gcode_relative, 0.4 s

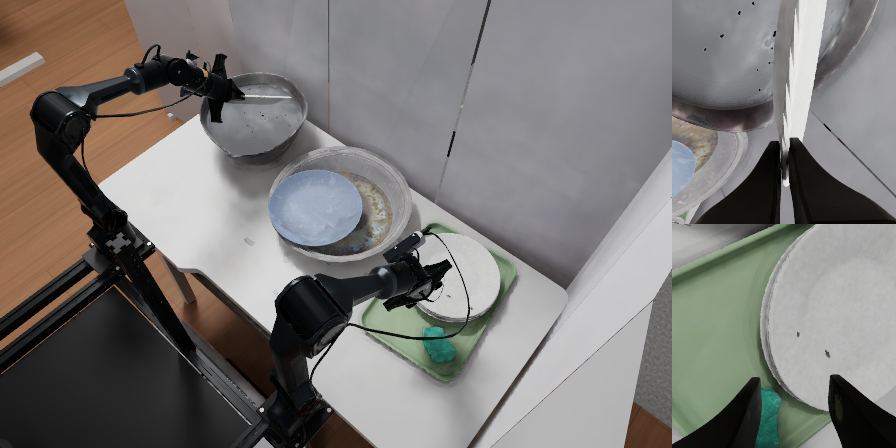R 351 -348 133, 40 3 -92, 87 -32 37, 41. L 422 291 260, 66 -12 -74, 68 51 53, 5. Camera -173 -561 1198, 42 37 -83, 66 -75 0

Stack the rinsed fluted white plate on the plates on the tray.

T1 G91 G1 X9.6 Y29.8 Z11.3 A-0.7 B-7.9 C2.9 S40.1
T2 G91 G1 X7.3 Y-43.4 Z23.5 A0.8 B-4.4 C-9.4 S0.0
